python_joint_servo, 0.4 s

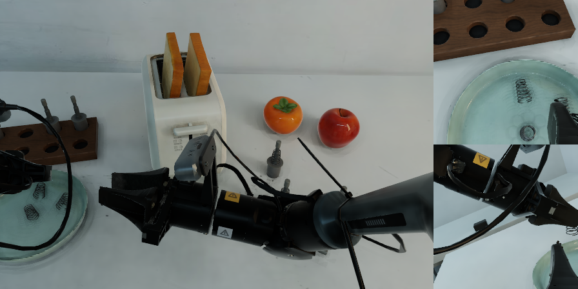R joints 40 124 -65 -40 -68 39, 318 146 153, 21 98 7, 92 -18 -34, 29. L joints 2 81 -43 0 9 -1, 377 302 123, 70 2 -71, 0 -100 -2, 15. Camera 19 29 507, 73 -2 -68, -1 -100 2
right.servo_j([0.692, 2.169, -1.128, -0.702, -1.184, 0.673])
right.gripper.move(0.029)
left.servo_j([0.030, 1.421, -0.743, 0.000, 0.163, -0.012])
left.gripper.move(0.015)

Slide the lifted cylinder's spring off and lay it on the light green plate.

right.servo_j([0.646, 2.101, -1.035, -0.747, -1.191, 0.665])
right.gripper.move(0.030)
left.servo_j([0.150, 1.612, -0.668, -0.027, -0.233, -0.013])
left.gripper.move(0.010)
